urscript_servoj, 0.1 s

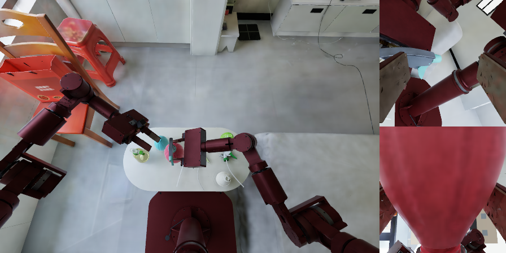R joints 132 -97 -111 -70 54 71 104, 400 69 339, 3 83 -56, -100 3 0, 67. L joints 24 76 -43 -62 -118 93 46, 402 132 464, -55 -82 -18, -65 28 71, 55. Base. Head 0 70. Camera 271 1 977, 34 0 -94, 0 -100 0
servoj([2.3025, -1.6948, -1.9347, -1.2267, 0.9406, 1.2330, 1.8197]) # right
rq_move(25) # right
servoj([0.4112, 1.3254, -0.7506, -1.0896, -2.0667, 1.6153, 0.8014]) # left
rq_move(66) # left
set_base([0.000, 0.000, 0.0000])
set_head([-0.0003, 1.2219])

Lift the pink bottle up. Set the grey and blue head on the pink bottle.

rq_move(164) # right
servoj([0.2638, 1.3526, -0.6188, -1.1325, -2.0281, 1.6493, 0.4342]) # left
rq_move(63) # left
set_base([0.000, 0.000, -0.0011])
